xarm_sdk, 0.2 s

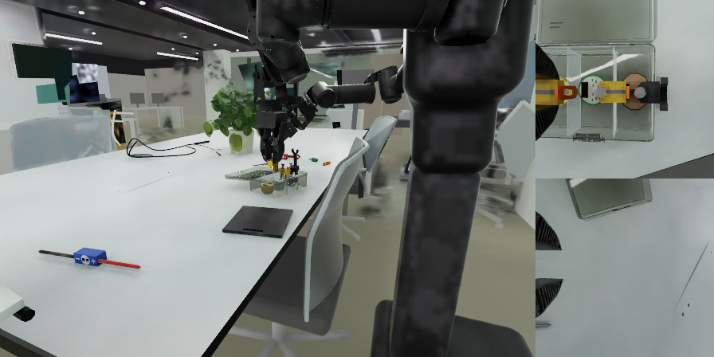R 548 -242 81, 49 56 -67, 74 -67 -2, 27. L 422 11 105, -2 -1 -100, -94 35 1, 24. Camera 89 833 297, 38 -89 -28, -92 -39 -1
right.set_servo_cartesian([547.6, -242.2, 80.6, -178.3, -47.8, 46.3])
right.set_gripper_position(242)
left.set_servo_cartesian([422.2, 10.9, 105.4, 179.3, -0.7, -110.3])
left.set_gripper_position(214)

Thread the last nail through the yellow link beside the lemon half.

right.set_servo_cartesian([555.2, -269.4, 68.5, -179.1, -46.8, 43.5])
right.set_gripper_position(244)
left.set_servo_cartesian([422.2, 10.7, 105.3, 179.2, -0.8, -110.3])
left.set_gripper_position(110)
